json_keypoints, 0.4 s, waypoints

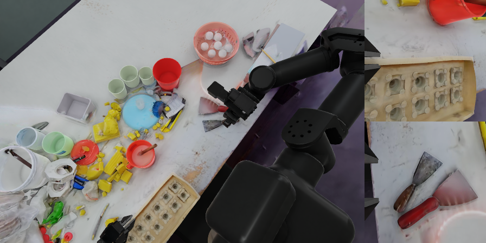R 202 -296 162, -3 -3 -100, -6 -100 3, 48. L 276 269 86, -5 -64 -77, -100 7 0, 10. Camera 185 52 1071, 18 -23 -96, -78 -62 0
{"right": {"points": [205.4, -291.7, 282.3, 204.1, -261.6, 161.2, 199.8, -329.4, 163.5]}, "left": {"points": [281.0, 345.4, 177.8, 260.7, 270.0, 85.5, 290.4, 267.9, 85.5]}}

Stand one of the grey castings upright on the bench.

{"right": {"points": [203.4, -146.4, 269.5, 196.6, -113.3, 149.5, 195.1, -181.3, 150.1]}, "left": {"points": [281.0, 345.5, 177.8, 265.6, 269.6, 85.5, 285.6, 268.3, 85.5]}}
